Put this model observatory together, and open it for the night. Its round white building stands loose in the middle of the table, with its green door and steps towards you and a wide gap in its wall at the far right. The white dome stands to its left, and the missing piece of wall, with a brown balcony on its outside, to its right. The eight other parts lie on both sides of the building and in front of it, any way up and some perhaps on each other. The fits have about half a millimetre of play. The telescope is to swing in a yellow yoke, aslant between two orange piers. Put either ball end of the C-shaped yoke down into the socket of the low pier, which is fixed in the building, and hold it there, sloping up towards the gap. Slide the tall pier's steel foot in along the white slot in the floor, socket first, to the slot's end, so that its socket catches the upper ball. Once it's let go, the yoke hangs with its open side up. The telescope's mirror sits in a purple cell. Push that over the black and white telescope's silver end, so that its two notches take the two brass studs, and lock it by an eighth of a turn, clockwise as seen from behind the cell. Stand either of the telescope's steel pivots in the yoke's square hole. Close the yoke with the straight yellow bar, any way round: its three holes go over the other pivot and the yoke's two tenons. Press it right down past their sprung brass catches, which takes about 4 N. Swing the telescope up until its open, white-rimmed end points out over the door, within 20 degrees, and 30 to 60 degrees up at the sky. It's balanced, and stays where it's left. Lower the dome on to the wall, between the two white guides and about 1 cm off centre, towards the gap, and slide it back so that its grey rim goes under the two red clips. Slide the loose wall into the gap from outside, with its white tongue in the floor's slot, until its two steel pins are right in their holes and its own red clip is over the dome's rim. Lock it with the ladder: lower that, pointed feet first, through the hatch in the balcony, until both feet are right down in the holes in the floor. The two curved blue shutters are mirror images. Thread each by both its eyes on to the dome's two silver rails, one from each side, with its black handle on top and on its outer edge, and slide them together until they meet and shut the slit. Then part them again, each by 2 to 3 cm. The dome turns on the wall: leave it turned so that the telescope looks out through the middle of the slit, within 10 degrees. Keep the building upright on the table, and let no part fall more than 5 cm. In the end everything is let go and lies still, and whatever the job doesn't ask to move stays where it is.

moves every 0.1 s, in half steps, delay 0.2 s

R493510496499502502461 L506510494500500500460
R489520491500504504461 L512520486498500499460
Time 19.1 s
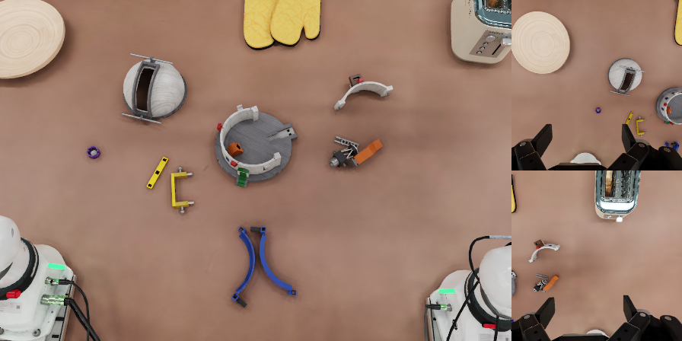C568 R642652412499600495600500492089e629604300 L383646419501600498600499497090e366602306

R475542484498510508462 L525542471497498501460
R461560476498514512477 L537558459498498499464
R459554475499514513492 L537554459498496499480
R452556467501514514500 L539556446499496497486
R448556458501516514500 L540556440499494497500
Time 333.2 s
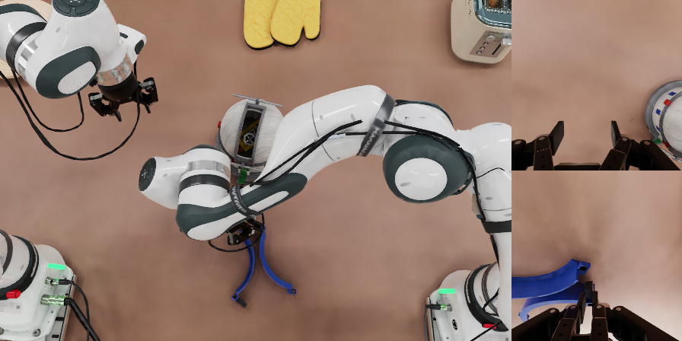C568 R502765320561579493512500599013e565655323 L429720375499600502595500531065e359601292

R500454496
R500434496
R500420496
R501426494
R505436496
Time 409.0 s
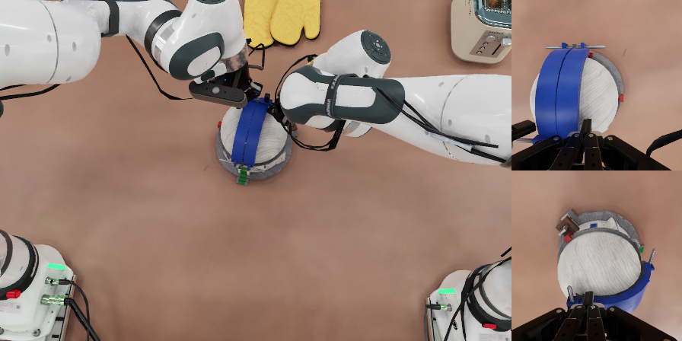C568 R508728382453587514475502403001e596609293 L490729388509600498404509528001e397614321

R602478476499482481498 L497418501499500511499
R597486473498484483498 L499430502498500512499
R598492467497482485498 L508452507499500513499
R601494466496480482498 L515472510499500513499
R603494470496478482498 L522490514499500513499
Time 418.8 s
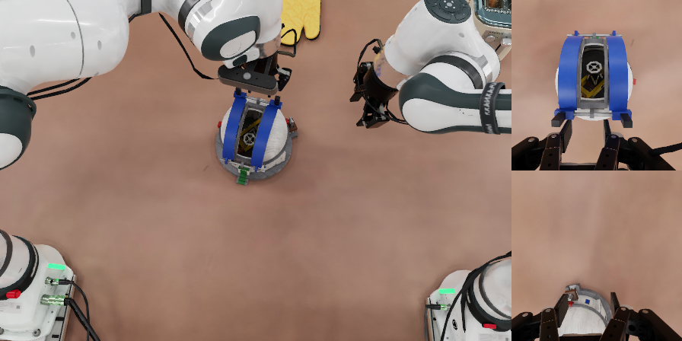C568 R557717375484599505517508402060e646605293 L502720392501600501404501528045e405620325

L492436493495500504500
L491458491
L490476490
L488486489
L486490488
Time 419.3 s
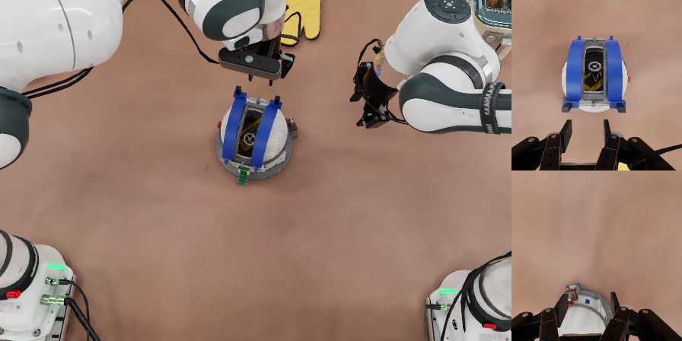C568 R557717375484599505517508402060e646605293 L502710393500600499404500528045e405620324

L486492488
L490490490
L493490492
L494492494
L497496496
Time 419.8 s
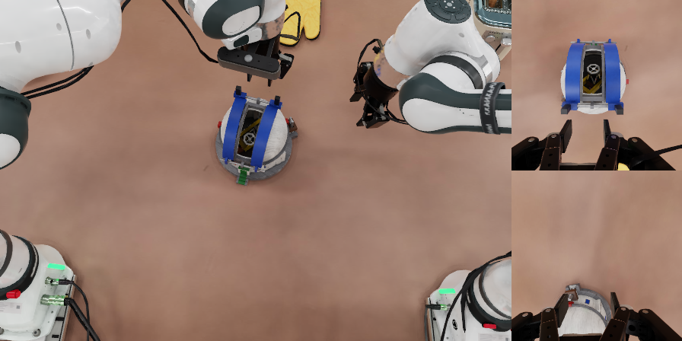C568 R557717375484599505517508402060e646605293 L502709392499600498404499528045e405620324

hold
L499504497
L499504497
L498506499
L498506499
L498504499
hold
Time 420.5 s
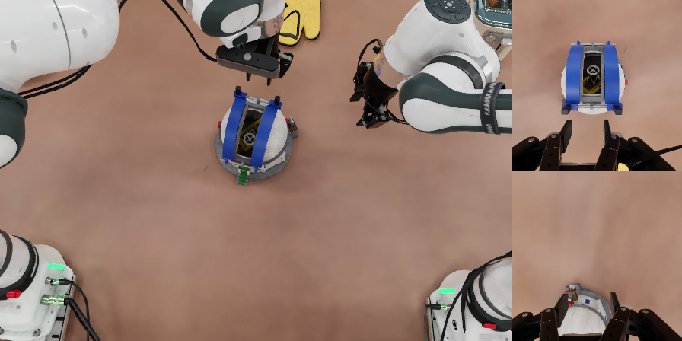C568 R557717375484599505517508402060e646605293 L501708391499600498404499528045e404619324

hold
hold
hold
hold
hold
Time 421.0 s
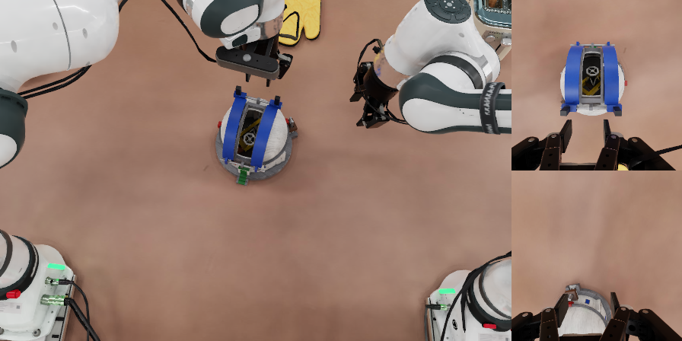C568 R557717375484599505517508402060e646605293 L501708391498600498404499528045e404619324

hold
hold
hold
hold
hold
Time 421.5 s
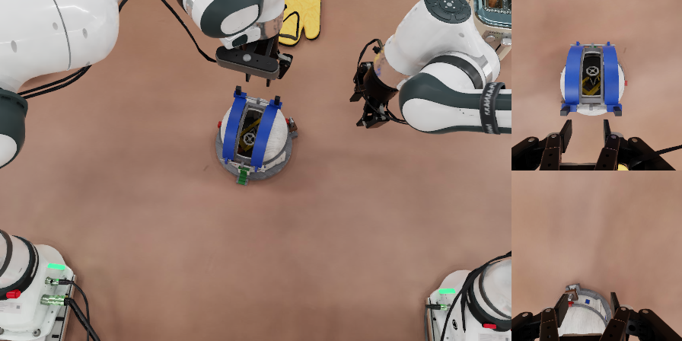C568 R557717375484599505517508402060e646605293 L501708391498600498404499528045e404619324

hold
hold
hold
hold
hold
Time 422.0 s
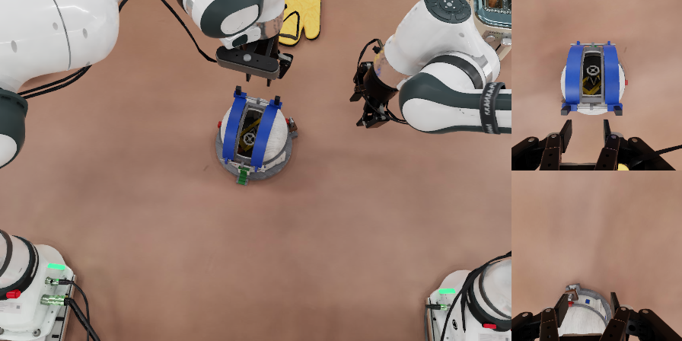C568 R557717375484599505517508402060e646605293 L501708391499600498404499528045e404619324

done
